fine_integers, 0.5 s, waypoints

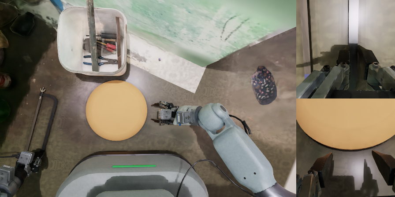R 226 -84 51, 0 64 -77, 100 0 0, 64. L 37 429 17, 29 -8 -96, -25 -97 0, 14. Camera 296 1 879, -1 -8 -100, 1 -100 8
22600,-8374,5076,-18136,-18193,-6588,6353,3742,42923,1715,30415,-3858,4606,1393

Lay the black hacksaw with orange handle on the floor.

22546,-8387,5127,-18148,-18192,-6593,6294,3792,42961,1429,30413,-3860,4611,3249
